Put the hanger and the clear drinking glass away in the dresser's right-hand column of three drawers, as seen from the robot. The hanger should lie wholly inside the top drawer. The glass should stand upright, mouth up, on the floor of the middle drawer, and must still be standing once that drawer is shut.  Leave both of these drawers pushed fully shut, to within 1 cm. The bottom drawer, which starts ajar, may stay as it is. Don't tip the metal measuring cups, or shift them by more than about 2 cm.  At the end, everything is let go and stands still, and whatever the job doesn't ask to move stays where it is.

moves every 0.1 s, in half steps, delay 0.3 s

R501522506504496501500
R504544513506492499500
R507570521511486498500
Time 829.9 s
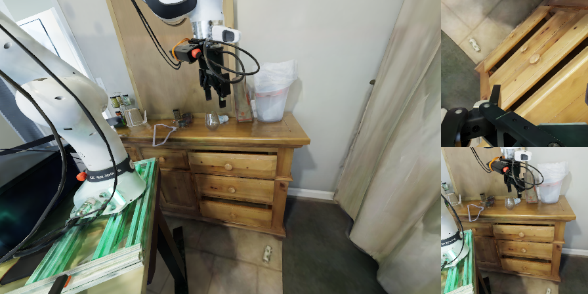C527 R495527380497598521447481582088e385429337

R510588528514482498500
R509594530516482499500
R511598530518480499500
R514598529519480497500
R516598529519480497500
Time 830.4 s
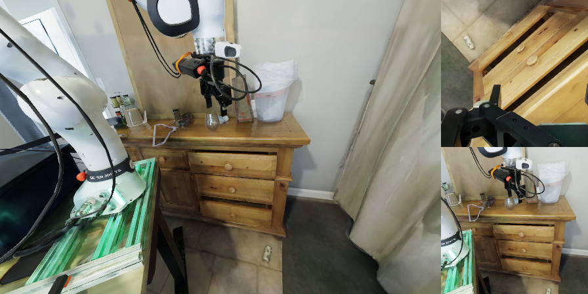C527 R495536383496597524442478578088e390428337

R515574521513486496500
R515574521513484496500
R517576523513484496500
R516586527515482496500
R515572519511486496500
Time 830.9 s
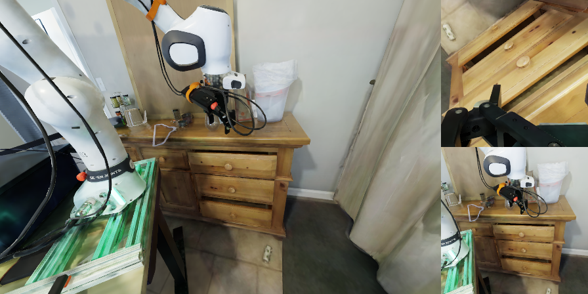C527 R495553388493594533434471569088e404426341

R519578517511484496500
R523580520511482496500
R529588523513482494500
R528574517509486495500
R530582515509484495500
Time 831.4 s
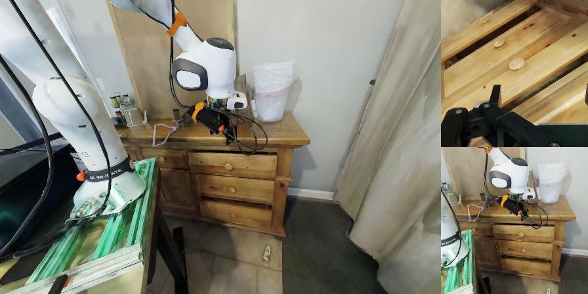C527 R495567392490591541427466559088e417427348

R529584519511482494500
R528592525513480494500
R522576524511484498500
R522580528512484498500
R523582530514482498500
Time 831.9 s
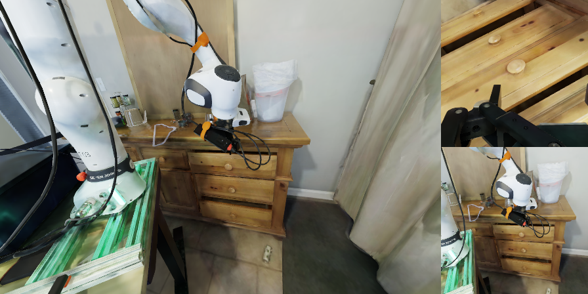C527 R496581395488588546421463550088e431432360

R525590532519482497500
R524574524514486498500
R525574522514486498500
R522566524515486496500
R522560526515488496500
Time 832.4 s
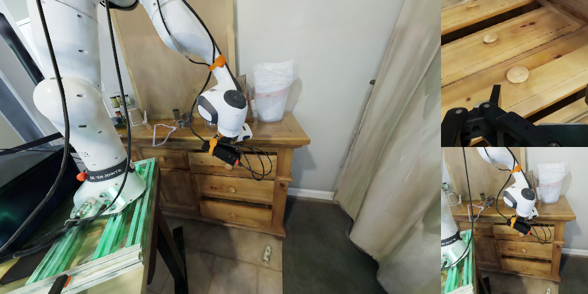C527 R497595399484585550416461539088e444440371

R520554524515490496500
R521546522512492498500
R519532517512494498500
R520524515511496498500
R518518515511496496500
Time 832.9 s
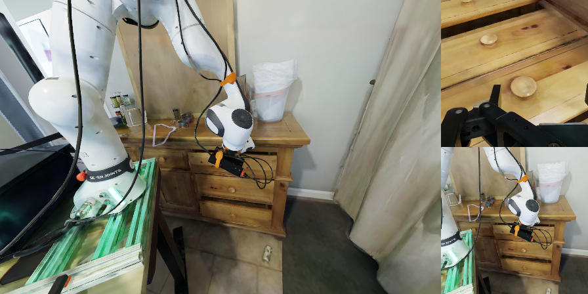C527 R498607402480583553414460530088e454449376

R516516515511498496500
R514516514511498498500
R514518514511498498500
R514518514511496498500
R514514512509498497500
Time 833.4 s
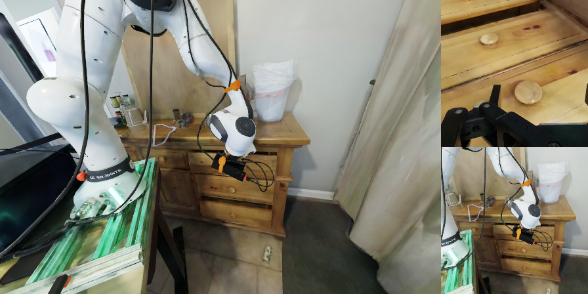C527 R499612403478581554413459526088e458454378

R515508510509500497500
R515502510507500497500
R513498510507500497500
R513498510507500497500
R511498510507500497500
